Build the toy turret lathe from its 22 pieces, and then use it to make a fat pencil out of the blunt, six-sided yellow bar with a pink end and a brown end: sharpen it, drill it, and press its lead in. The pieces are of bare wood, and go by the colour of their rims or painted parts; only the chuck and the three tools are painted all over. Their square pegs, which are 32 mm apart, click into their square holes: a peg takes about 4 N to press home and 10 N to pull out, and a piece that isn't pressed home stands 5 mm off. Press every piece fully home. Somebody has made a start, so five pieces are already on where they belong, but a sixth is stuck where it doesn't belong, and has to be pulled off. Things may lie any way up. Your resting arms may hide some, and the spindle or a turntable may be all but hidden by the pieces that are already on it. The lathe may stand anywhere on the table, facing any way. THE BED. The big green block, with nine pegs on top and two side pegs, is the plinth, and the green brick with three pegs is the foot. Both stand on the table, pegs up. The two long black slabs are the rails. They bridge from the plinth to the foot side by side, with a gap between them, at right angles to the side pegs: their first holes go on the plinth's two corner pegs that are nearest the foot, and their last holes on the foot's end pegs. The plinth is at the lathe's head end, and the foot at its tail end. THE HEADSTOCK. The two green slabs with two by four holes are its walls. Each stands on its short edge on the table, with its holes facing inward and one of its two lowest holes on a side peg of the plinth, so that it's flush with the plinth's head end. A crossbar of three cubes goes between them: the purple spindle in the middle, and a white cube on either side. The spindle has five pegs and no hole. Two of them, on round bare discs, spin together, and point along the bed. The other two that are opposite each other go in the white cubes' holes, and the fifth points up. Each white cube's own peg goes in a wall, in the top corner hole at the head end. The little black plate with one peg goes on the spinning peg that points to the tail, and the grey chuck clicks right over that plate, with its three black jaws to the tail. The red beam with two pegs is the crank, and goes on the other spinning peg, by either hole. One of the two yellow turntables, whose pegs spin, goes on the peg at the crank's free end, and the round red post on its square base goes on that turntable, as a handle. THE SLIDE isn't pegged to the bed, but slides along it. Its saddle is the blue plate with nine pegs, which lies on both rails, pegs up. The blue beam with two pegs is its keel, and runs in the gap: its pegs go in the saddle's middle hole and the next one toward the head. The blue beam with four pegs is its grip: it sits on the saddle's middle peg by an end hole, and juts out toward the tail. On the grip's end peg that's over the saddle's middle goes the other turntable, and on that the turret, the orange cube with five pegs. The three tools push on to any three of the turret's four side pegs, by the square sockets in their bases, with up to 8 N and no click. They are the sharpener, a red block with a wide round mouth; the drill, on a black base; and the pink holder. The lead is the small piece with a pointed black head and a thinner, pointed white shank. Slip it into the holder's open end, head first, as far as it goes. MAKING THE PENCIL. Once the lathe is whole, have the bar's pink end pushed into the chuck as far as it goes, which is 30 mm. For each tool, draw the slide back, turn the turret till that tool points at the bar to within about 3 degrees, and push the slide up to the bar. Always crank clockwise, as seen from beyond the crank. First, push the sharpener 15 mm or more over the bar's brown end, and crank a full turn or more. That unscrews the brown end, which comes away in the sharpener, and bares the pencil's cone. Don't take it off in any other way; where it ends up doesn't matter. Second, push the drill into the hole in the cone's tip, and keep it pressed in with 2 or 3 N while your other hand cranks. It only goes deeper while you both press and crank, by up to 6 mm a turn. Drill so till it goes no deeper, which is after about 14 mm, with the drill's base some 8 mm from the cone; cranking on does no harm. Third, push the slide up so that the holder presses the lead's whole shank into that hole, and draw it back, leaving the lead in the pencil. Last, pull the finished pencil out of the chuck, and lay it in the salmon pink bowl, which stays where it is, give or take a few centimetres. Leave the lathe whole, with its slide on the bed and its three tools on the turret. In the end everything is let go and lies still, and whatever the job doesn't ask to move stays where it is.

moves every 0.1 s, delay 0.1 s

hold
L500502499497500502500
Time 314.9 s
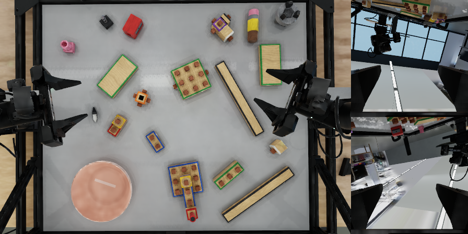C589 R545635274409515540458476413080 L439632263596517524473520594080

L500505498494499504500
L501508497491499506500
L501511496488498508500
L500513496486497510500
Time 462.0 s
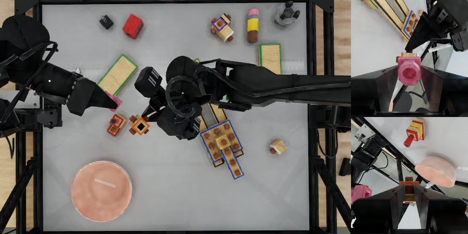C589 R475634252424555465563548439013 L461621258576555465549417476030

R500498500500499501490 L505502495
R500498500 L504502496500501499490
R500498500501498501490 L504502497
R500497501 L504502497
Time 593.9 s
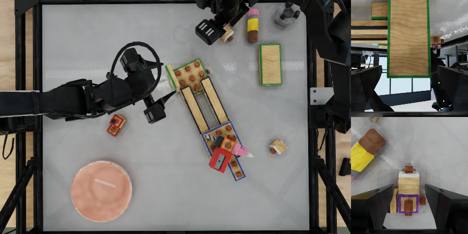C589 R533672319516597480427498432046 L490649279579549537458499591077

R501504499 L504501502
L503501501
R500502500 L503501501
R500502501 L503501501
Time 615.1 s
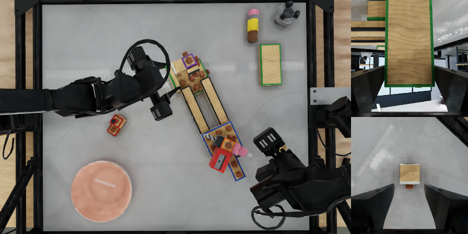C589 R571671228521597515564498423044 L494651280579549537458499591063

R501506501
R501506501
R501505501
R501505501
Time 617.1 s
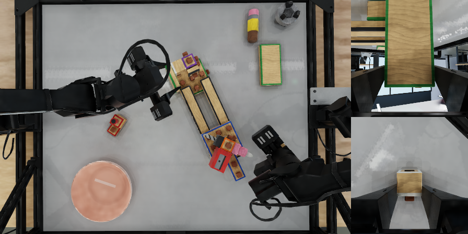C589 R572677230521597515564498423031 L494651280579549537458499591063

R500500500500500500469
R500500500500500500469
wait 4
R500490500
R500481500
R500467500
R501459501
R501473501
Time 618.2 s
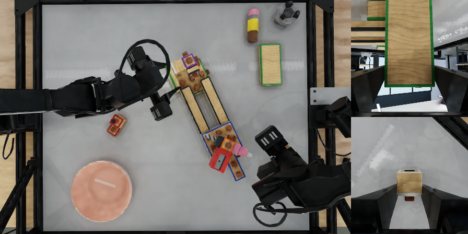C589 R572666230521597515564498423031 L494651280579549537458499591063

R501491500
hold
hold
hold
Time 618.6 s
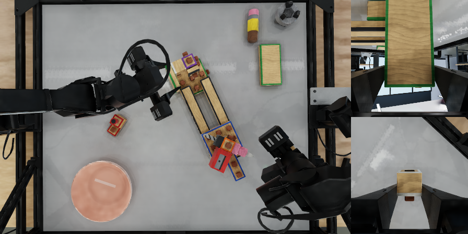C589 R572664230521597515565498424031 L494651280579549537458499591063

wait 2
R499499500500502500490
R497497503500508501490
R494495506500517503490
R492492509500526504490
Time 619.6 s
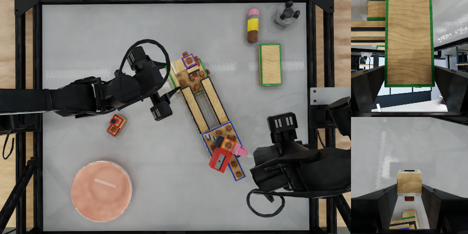C589 R566658236518598504508503400031 L494651280579549537458499591063

R491485519499545504490
R491484519499545504490
R493485519500543503490
R495486518499540503490
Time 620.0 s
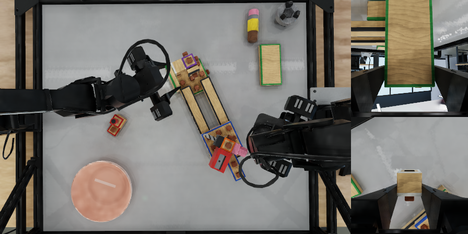C589 R563652244512599494448501414031 L494651280579549537458499591063

R497487516499536502490
R498489514499530502490
R499492511499522501490
R499496507499513501490
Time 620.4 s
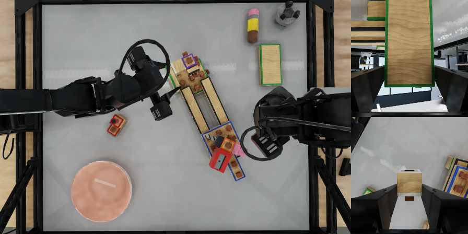C589 R562647250506599490417499444031 L494651280579549537458499591063

R499498502500505501490
hold
hold
hold
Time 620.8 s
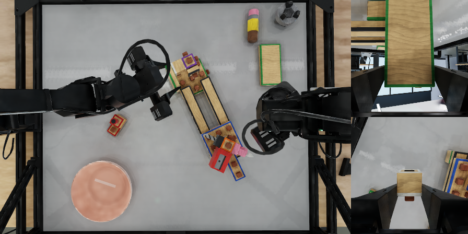C589 R562647250505599489415499447031 L494651280579549537458499591063

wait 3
R499500501500502499490
R492499503499507500490
R485499506499514501490
R478499510499520501490
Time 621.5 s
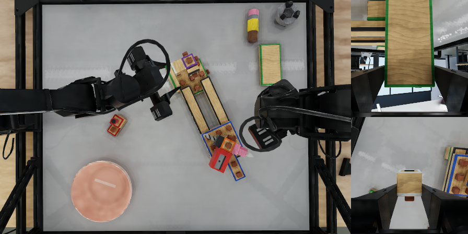C589 R559646251504599489411498455031 L494651280579549537458499591063

R472499515498526501490
R467500520498531502490
R464501525497535502490
R462501530497537502490
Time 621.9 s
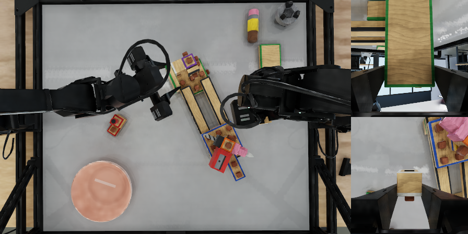C589 R546647258496599487400496495031 L494651280579549537458499591063

R462503535496538502490
R463504540496539502490
R466505543495539502490
R470506545495538503490
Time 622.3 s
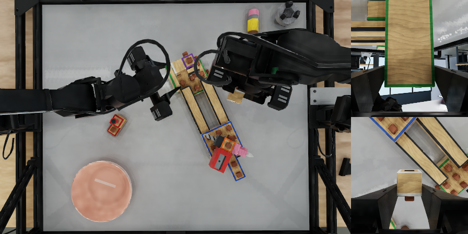C589 R531649273487598487413495548031 L494651280579549537458499591063

R474507545495536503490
R478508544495532502490
R483507539496528502490
R488507533496523502490
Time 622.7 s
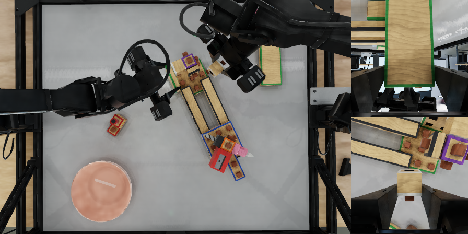C589 R522652290479597489444497582031 L494651280579549537458499591063

R492505525497517502490
R495504515498510501490
R498501505499504500490
hold
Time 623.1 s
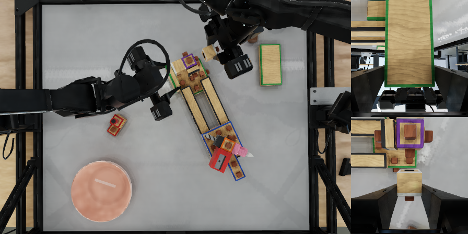C589 R519654297476597491458498591031 L494651280579549537458499591063

hold
hold
hold
R498501499
R496500499
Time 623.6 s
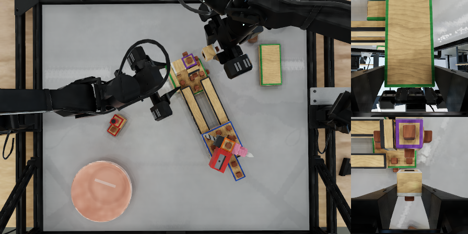C589 R519654297476597490458499591031 L494651280579549537458499591063

R495500498
R495499498
R496499498500499500490
R496499498
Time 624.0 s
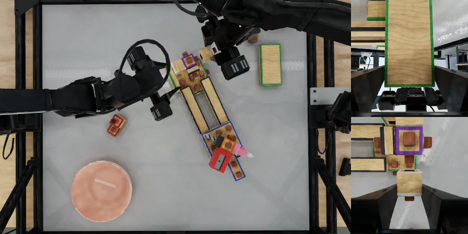C589 R517653296476597490458499591031 L494651280579549537458499591063

R496500498
R495500498
R497500499
hold
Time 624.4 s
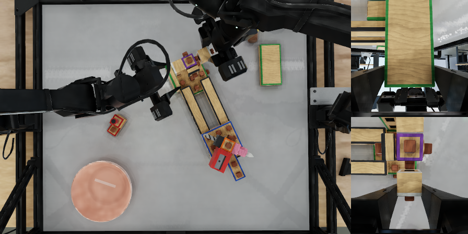C589 R515653295476597490457499590031 L494651280579549537458499591063

R498500499
R498501499
R498500499
R498500499
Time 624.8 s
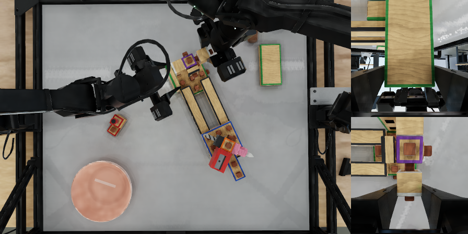C589 R515654295476597490457499590031 L494651280579549537458499591063

R497499499
R498500499
hold
hold
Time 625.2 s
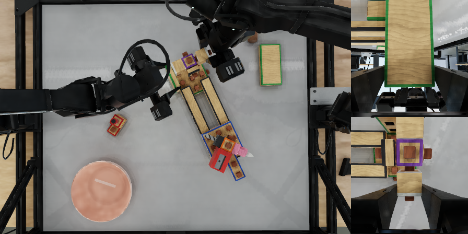C589 R514654295476597490457499590031 L494651280579549537458499591063

hold
R498500499
R496499499
R497500499
R497500498
R495500498
R496499498
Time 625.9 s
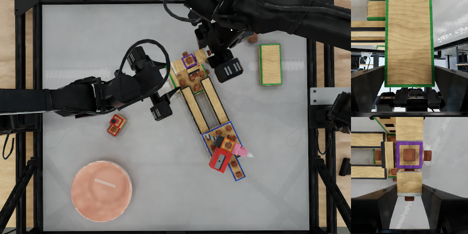C589 R513654294477597490457499590031 L494651280579549537458500591063

R496499498500499501490
R496499498
R497499498
R496499497499499502490
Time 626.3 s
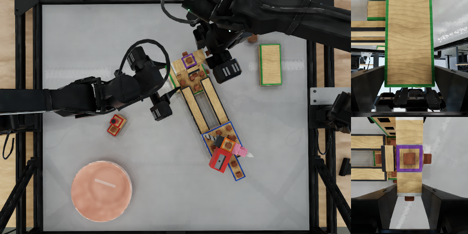C589 R513654294477597491458499591031 L494651280579549537458500591063

R495499496
R495499496
R496499498
R496499498
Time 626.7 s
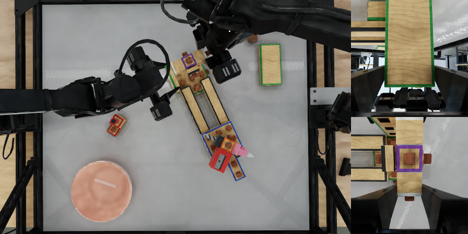C589 R513653294477597490458499591031 L494651280579549537457500590063

R496499497
R496499498
R497499497
R497499497
R497500497
R496499498
R501500500500500500515 L499503500500500501515
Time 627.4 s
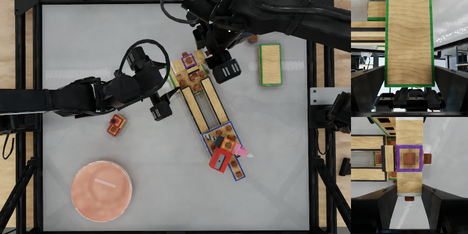C589 R513653294477597490458499591031 L494651280579549537457500590063

R504500504501501498515 L499504498500500502515
R504495503501501499513 L496501498500500502513
R504488502 L494494497
R504486502 L493491496
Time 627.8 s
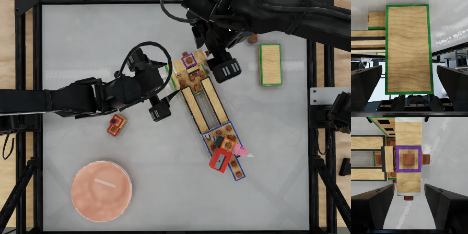C589 R513651294477597491458499591044 L491653279577552537457498590076

R503487501 L494492497
R507490499502497499500 L494492497
R511493497505494498500 L493491496
R513494496506492497500 L492491496
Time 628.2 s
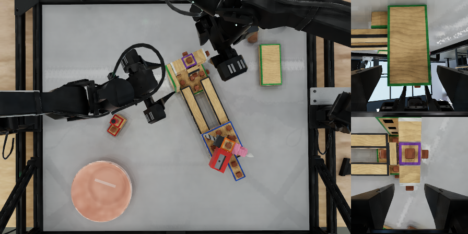C589 R516647294478597493455497589044 L488651278577552537458498591076

R510496498504494498500 L495493497
R510498497505494498514 L499499499500500500500
R513501496507492497514 L501505500
R514502495508491497509 L502507500499500501500
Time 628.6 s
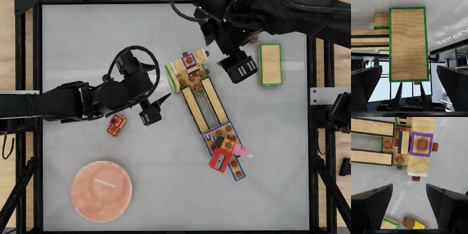C589 R520646293482598498446491584057 L487651277576553537458498591076

R510501497505494498500 L502505500
R510501497505494498511 L502504500499500500500
R512502497506492497511 L502505500499500500500
R515503496507491496507 L502508500498500501500
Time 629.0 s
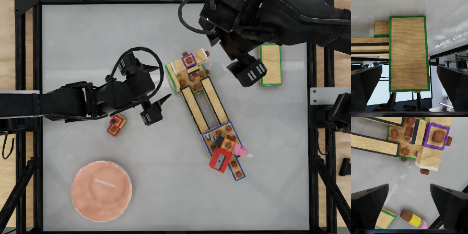C589 R525646292484599504437487577067 L487655277575555536458498591076

R510502497505494497500 L502505500
R510502498505494498511 L502500500
R512503498506492498511 L502497500
R515504497507491496506 L502497500
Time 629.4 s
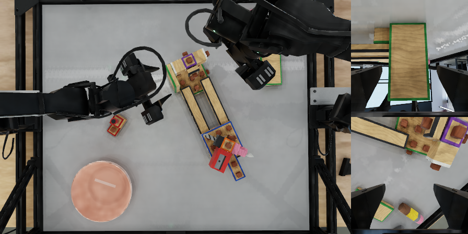C589 R530647291486599510429483569078 L487657277574557536457499590076

R510503498505493497500 L502497500
R510503498505494497500 L502497500
R512505499506493497500 L502497500
R514506498506491496500 L501498500
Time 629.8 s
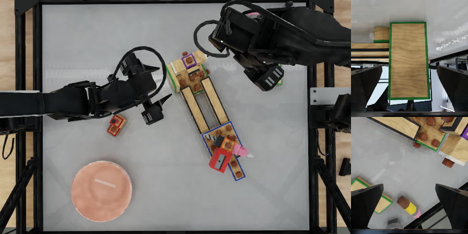C589 R535649291489598517422481560078 L487656277574556536457499590076

R511505499505493497500
R511505498505494497500
R512506498506493497500
R513508499506493496500
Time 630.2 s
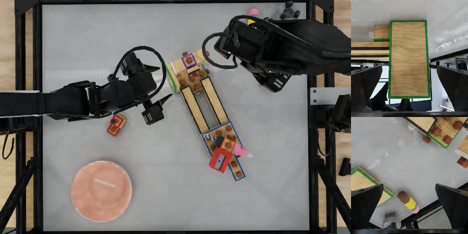C589 R539651290491597523416480550078 L487656277575556536457499590076

R512507500505493496500
R512507499505493497500
R512507499505493497500
R512509499506493496500
